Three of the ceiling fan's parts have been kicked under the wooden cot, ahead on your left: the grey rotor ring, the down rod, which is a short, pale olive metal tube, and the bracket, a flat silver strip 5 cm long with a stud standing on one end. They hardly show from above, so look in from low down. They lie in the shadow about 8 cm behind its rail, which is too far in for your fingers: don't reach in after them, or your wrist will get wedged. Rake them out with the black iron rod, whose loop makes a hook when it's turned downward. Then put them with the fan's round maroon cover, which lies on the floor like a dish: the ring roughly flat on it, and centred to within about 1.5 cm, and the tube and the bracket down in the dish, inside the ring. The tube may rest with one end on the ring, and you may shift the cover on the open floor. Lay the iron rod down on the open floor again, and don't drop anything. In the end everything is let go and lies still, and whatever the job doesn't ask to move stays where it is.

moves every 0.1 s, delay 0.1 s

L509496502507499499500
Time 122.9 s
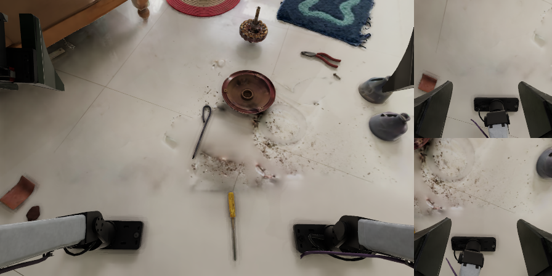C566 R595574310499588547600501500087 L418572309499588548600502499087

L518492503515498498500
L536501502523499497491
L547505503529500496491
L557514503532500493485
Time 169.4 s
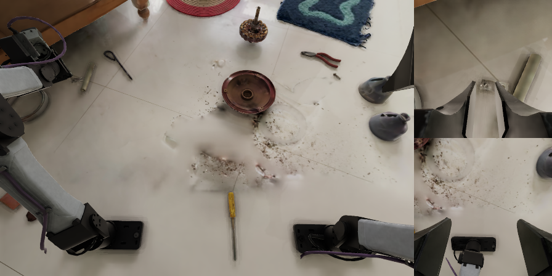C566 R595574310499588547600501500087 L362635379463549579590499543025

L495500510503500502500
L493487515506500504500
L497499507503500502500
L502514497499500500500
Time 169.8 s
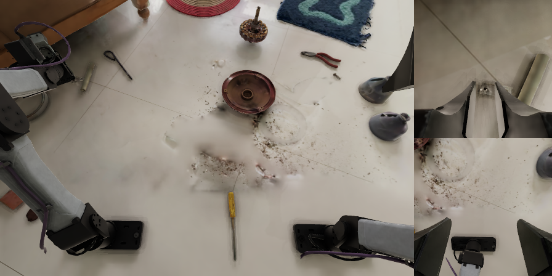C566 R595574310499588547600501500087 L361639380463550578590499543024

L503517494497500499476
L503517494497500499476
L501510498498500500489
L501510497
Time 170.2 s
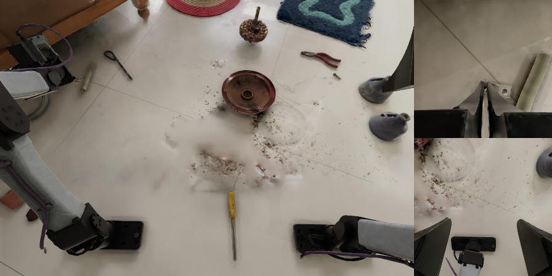C566 R595574310499588547600501500087 L362640380463549579590499543003

L502510497497500499500
L502510496497500499500
L502510496497500499498
L502510496497500499498
L502510496497500499498
L502510496497500499498
L502510496497500499498
L502510496497500499498
L502510496497500499498
L502510496497500499498
L502510496497500499498
L502510497497500499498
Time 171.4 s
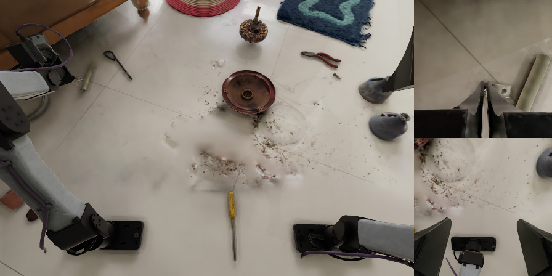C566 R595574310499588547600501500087 L361640380462549579590499543003

L502510497497500499498
L502510496497500499498
L502509496497500499498
L502509497497500499498
L504497493495500498498
L506484489494500498498
L507461488495500498498
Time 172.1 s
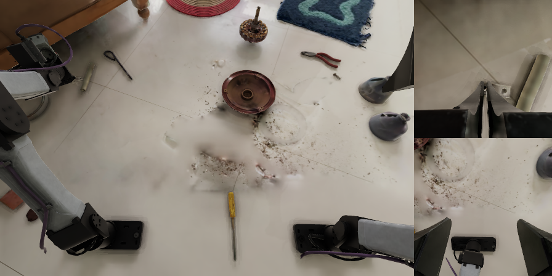C566 R595574310499588547600501500087 L361640380462548579590499543003

L506437489497500499498
L513419492500501500498
L517399499506502503498
L531400502510503504498
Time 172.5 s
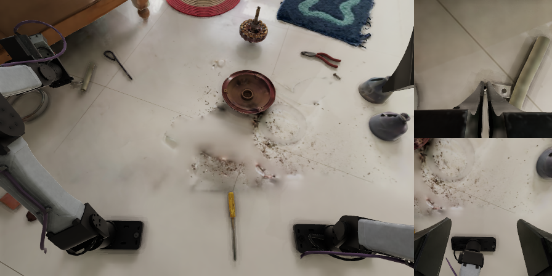C566 R595574310499588547600501500087 L364637374465559573590499544003

L545411502512505503498
L564427504514507502498
L575443504515508502498
L581452504515508501498
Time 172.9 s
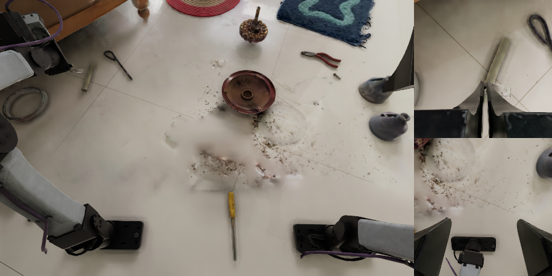C566 R595574310499588547600501500087 L379622373469557576593500537003

L581449506517507501498
L579442507519507500498
L577439508520506500498
L577439508520506499498
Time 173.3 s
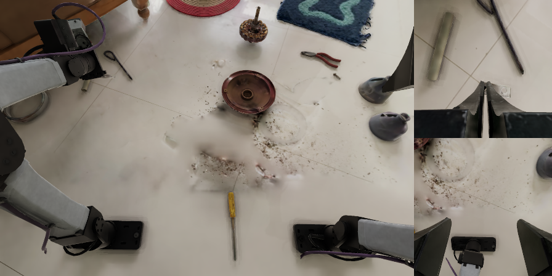C566 R595574310499588547600501500087 L407624370479558579597500525003

L579443506519506498498
L580447505518506497498
L579449505517506496498
L580450509517506496498
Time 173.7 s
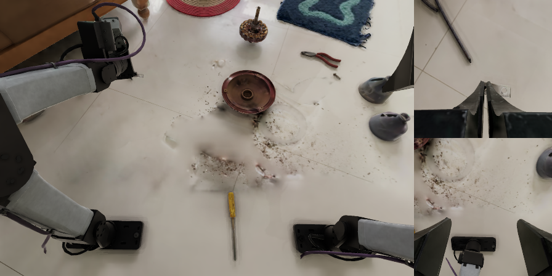C566 R595574310499588547600501500087 L435622369489555583599501513003

L582451513517506495498
L583453512515506495498
L584457511513506494498
L584463507511506494498
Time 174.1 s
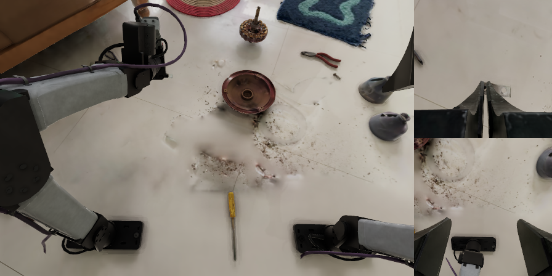C566 R595574310499588547600501500087 L462619368499552586600502500003

L583468503509507495498
L583469502508507495498
L584468501508507495498
L584467501508507494498
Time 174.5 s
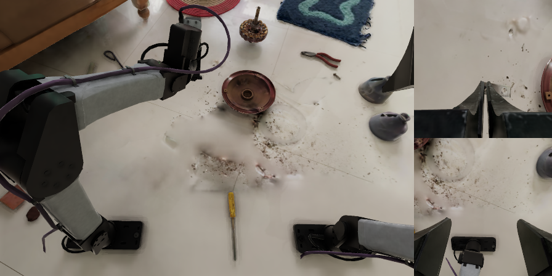C566 R595574310499588547600501500087 L490619367509549587599503488003

L585467500507507494498
L583468500507507494498
L582469500507507494498
L572475500506506492498
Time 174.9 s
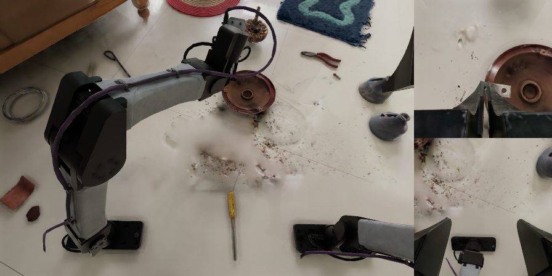C566 R595574310499588547600501500087 L518618366520547586597504476003

L565482500506505491498
L537486515507501492498
L515487531509498493498
L507485531509497493498
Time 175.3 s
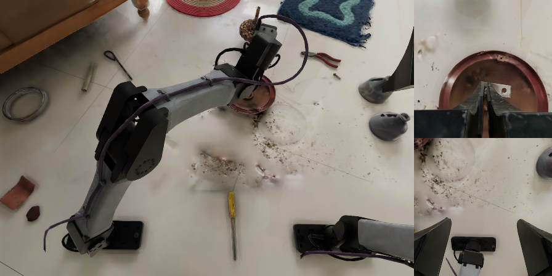C566 R595574310499588547600501500087 L536623366527545585595503469003

L505480530509497492498
L508465525510497490498
L513453521512498488498
L509463514509499491498
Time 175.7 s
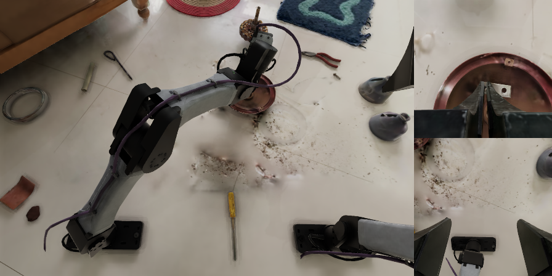C566 R595574310499588547600501500087 L536630371524546585595504470003

L503480508506499494498
L502484507505499495498
L502483507505499495498
L504476509506499494498
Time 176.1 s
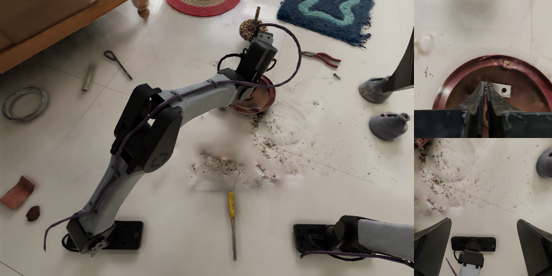C566 R595574310499588547600501500087 L536631371525546586595504470003

L504474509506499494498
L504474509506499494498
L504474509506499494498
L504474509506499494498
L504474509506499494498
L504474509506499494498
L503476508506499494498
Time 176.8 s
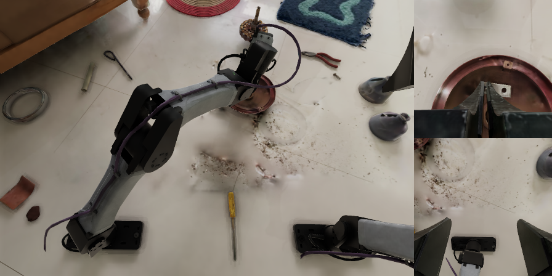C566 R595574310499588547600501500087 L536630372525545586595504470003

L502478507505499495498
L501480506504499496498
L501482504503499497498
L500483504503499497498
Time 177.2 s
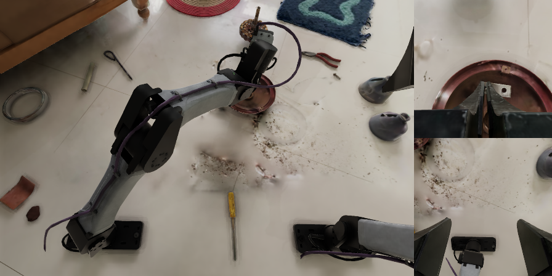C566 R595574310499588547600501500087 L537629373526542587596502471003

L500483504503499497498
L501483504503499497498
L501483504503499497498
L501483504502499497498
L501483504502499497498
L501483503502499497498
L500485503502499497498
L500486503502499498498
L500486503502499498498
L500486503502499498498
L500486503502500498498
L500486503502500498498
L500486503502500498498
L501486502502500498498
L501486502502500498498
L501486502502500498498
L501486502502500498498
L502474501504499493498
L503462500505498488498
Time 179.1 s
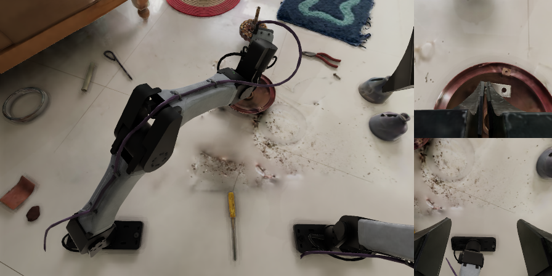C566 R595574310499588547600501500087 L537628373525541587596502471003

L501472497506499491498
L497485494506500495498
L496508493503501498498
L497527494500501501498
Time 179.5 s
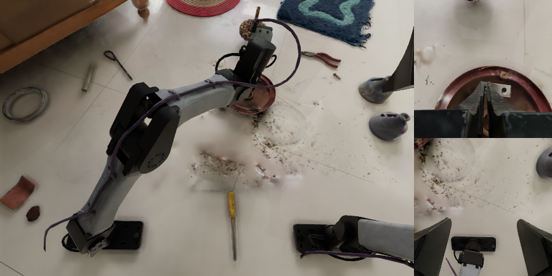C566 R595574310499588547600501500087 L537626373527537589596499472003

L499528495499501501498
L500527496499501501498
L500529496
L499533495497501503498
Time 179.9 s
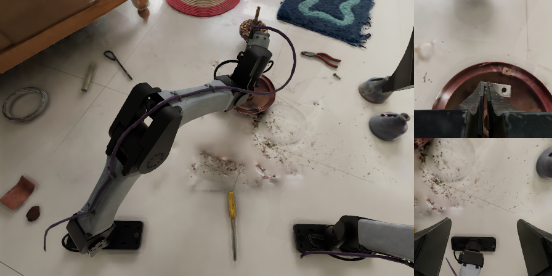C566 R595574310499588547600501500087 L536629373527536589596499471003

L499533495496500503498
L498532494496500504498
L498528494496500503516
L498525494497501503516
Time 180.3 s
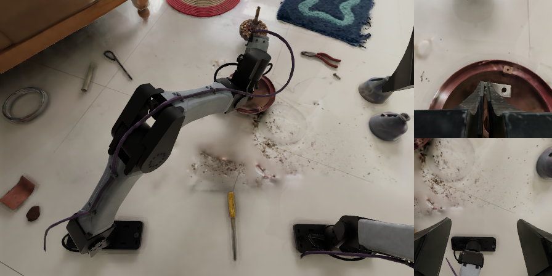C566 R595574310499588547600501500087 L536631373527536589596499471004

L498524494497501503513
L498524494497500503500
L498524494497500503500
L498523494497500503500
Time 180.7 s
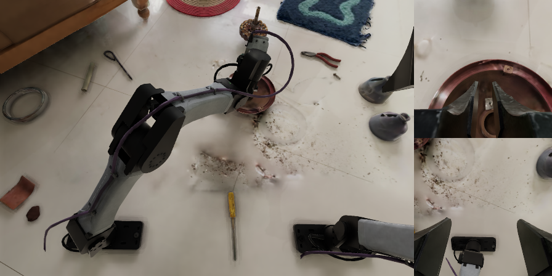C566 R595574310499588547600501500087 L536632373527536589596499471018

L498524494497500503500
L498524494497501503500
L498524494497501503500
L498524494496501503500
L498524494496501503500
L498523494496501503500
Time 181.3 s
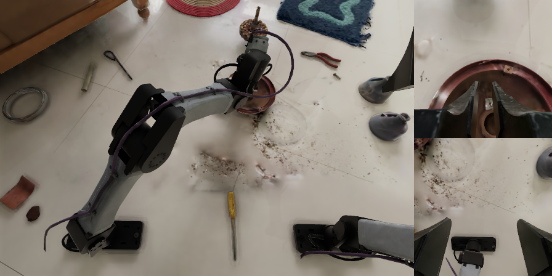C566 R595574310499588547600501500087 L536632373527536589596499472018

L498523494496501503500
L498524494496501503500
L498524494496501503500
L498524494496501503500
L499523494496501503500
L499523494496501503500
L498522494497501503500
L499521494497501503500
L499520494497501503500
L499518495497501502500
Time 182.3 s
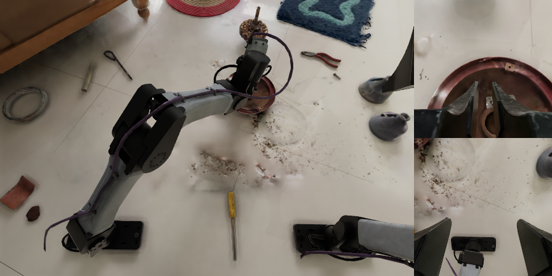C566 R595574310499588547600501500087 L536633372527537589596499472018

L500518495497501502500
L500517495497501502500
L500518495497501502500
L500517495497501502500
L500518495497501502500
L500518495497501502500
L500518495497501502500
L500518495497501502500
L500518495497501502500
L500516495497501502500
L500512496
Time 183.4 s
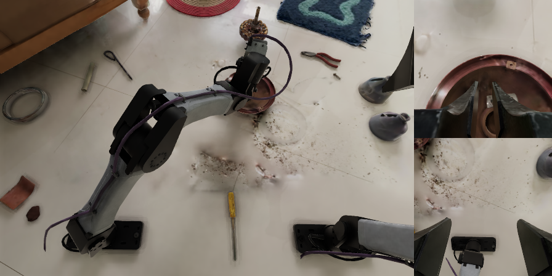C566 R595574310499588547600501500087 L536635372526538589596500472018

L501505497
L501504497
L501504497
L501504497
L501504497
L501504497
L501504497
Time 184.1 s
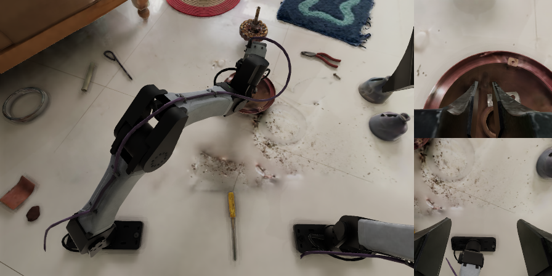C566 R595574310499588547600501500087 L535636372526538589596500472018

L501504498
L500504498
L500503498
L500503498
L500487495
L500471492
L500448491499500499505
L499425491500500498505
L485420491501497496506
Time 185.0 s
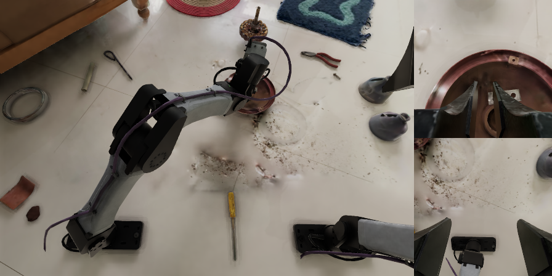C566 R595574310499588547600501500087 L534636371525541588596502472021

L473418492503495493500
L452427494506492491500
L435441496507489490500
L419457501506486491500
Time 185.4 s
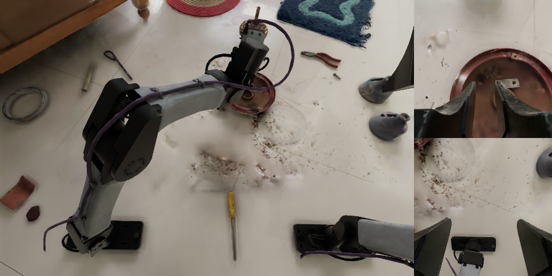C566 R595574310499588547600501500087 L526623366523543587596501474025

L415461504506485491500
L419459502507486490500
L425457499508489490500
L428457499508490491500
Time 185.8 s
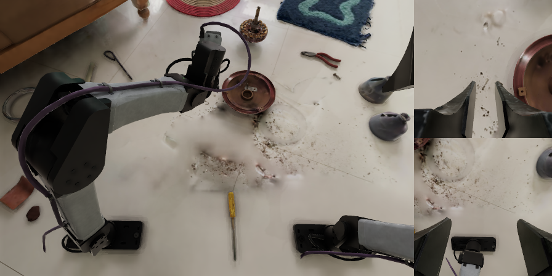C566 R595574310499588547600501500087 L497625363509547588599502489025

L427460499508491492500
L425463499508491494505
L424466498508491496505
L424467499508492497500
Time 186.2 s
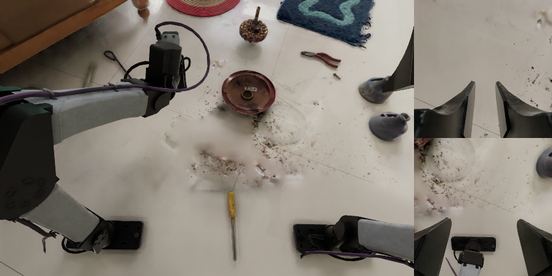C566 R595574310499588547600501500087 L469623360498548588600499503028

L425467499508492497500
L424467499508492498500
L425468498508492498500
L425470498507493499500
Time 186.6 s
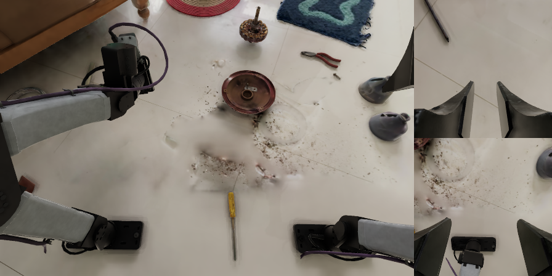C566 R595574310499588547600501500087 L442623358486549586599499517030

L425471497507493500500
L424472499506493501500
L423473501505493501500
L423478501503493501500
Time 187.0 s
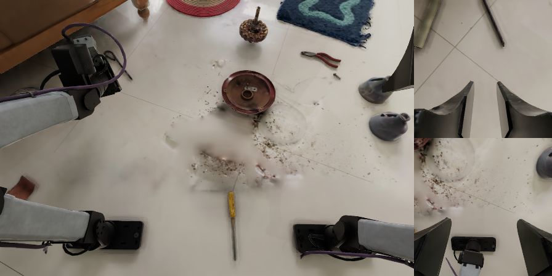C566 R595574310499588547600501500087 L414623355475551582595498531030

L422482501502493501500
L422484502501493501505
L421488500500493501505
L421487498500493501500
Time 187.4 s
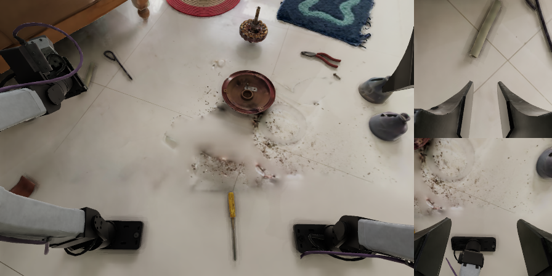C566 R595574310499588547600501500087 L386623353463552577590498544033

L421484498501493501500
L428483501502493502500
L434484503502494502500
L449487513504498503500
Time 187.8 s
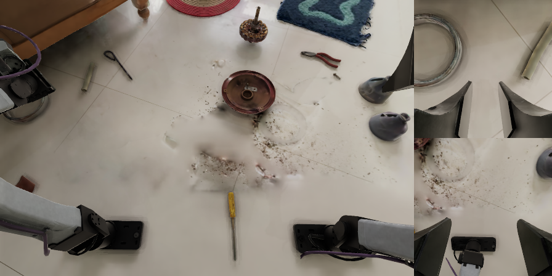C566 R595574310499588547600501500087 L360624350454553571583498556034

L460488521507501504500
L469494522506500505500
L472496520505498507500
L475483521506498508500
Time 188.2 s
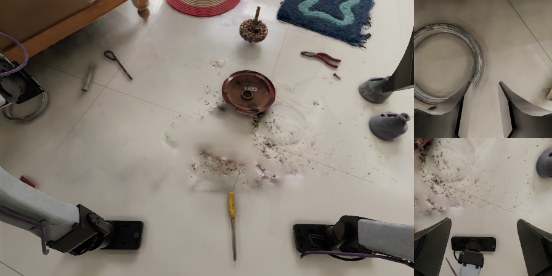C566 R595574310499588547600501500087 L348629353452554569581497559034

L475471520508498509500
L483478511506498507500
L491493500502498505500
L493497496501498503500
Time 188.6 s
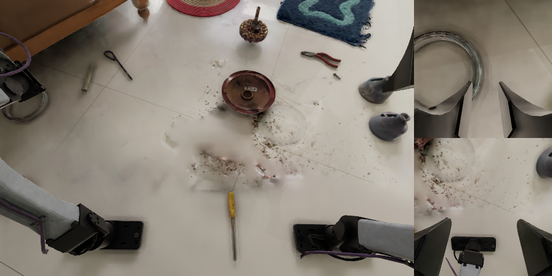C566 R595574310499588547600501500087 L346631356451553570581497558034

L494497496500498503500
L491491500502498504500
L490488501502498504500
L491489501502498504500
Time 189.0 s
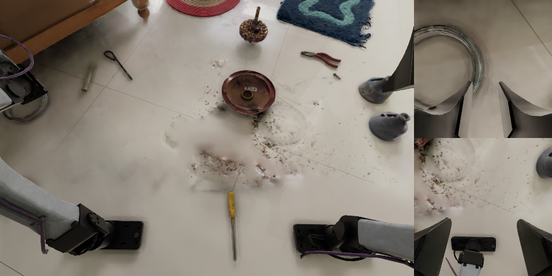C566 R595574310499588547600501500087 L347633355452554569581498558034

L491488501502498504500
L490488501502498504500
L490488501502498504500
L491488501502498504500
L491489501502498504500
L491488501502498504500
L491488501502498504500
L491488501502498504500
L482480508505497507500
L474473516507497509500
L467480524507497509500
L463488529506497507500
L469496523505497506500
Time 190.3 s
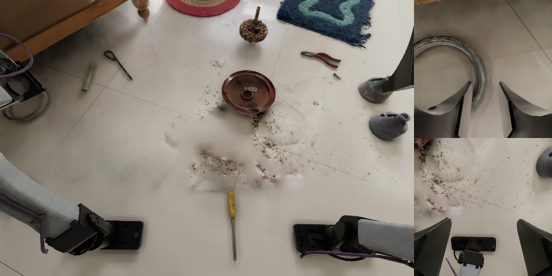C566 R595574310499588547600501500087 L342633359450551570580499559034

L476501515505498506500
L487508505503498504500
L491510501502499504500
L488495506504499505500
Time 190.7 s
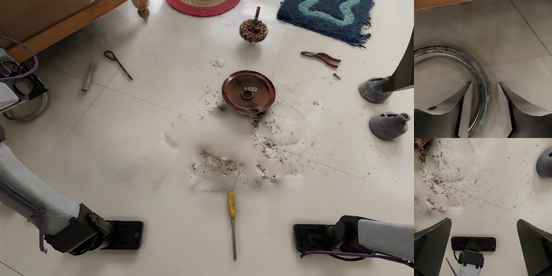C566 R595574310499588547600501500087 L338639363449551569580499560034

L484482511506499507500
L489493504504499504500
L495505496500499502500
L496505495
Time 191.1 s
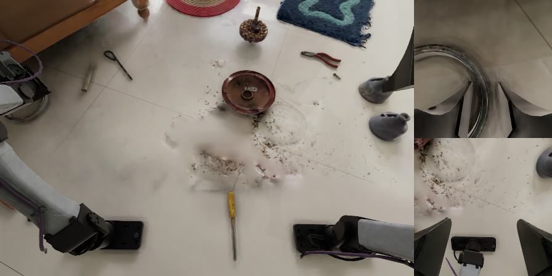C566 R595574310499588547600501500087 L338642363448550570580499560034

L496505495
L494499498501499502466
L494496499501499502466
L494497499501499502483
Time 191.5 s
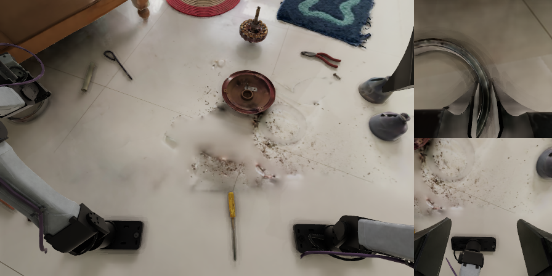C566 R595574310499588547600501500087 L338644362449551569580499560015

L494497499501498502487
L494496499501498502487
L494497499501498502487
L496498498500499501490
L497500498
L497500498
L497500498
L497500498
L497500498
L497500498
L498500498
L498500498
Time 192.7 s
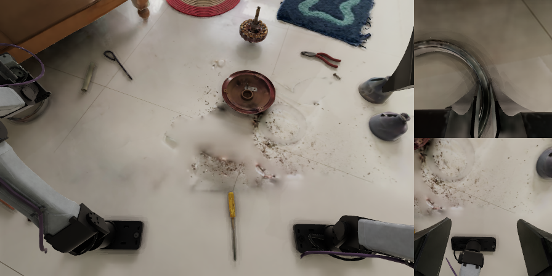C566 R595574310499588547600501500087 L338644362449551569580499560014

L498501498
L498501498
L498501498
L498501498
L498501498
L498501498
L494469501503500504490
L490437503507500509490
L493417502507500510490
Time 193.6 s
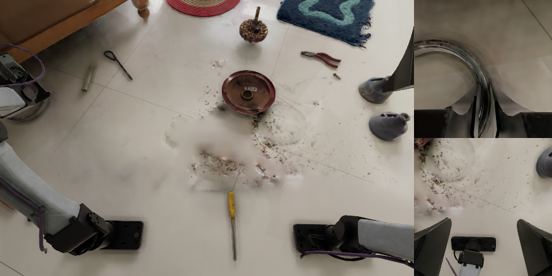C566 R595574310499588547600501500087 L338644362448550569580499560014

L497396500508500510490
L511385503509503510490
L524377507512507511490
L542384511514512512490
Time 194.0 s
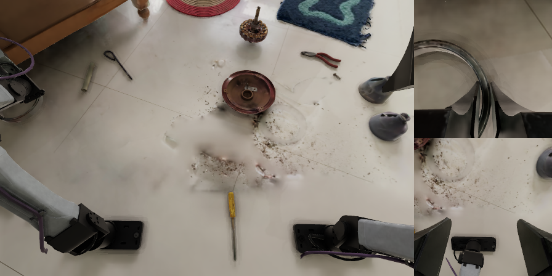C566 R595574310499588547600501500087 L340636358449555567579500561014

L558398512515517512490
L578417515515521511490
L588428516516524511490
L592434515516525510490
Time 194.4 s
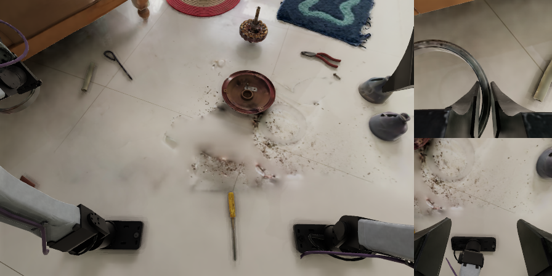C566 R595574310499588547600501500087 L356622356455552573585501552014

L591431515518524510490
L588426515521523509490
L587425515522522509490
L586427514522521507490
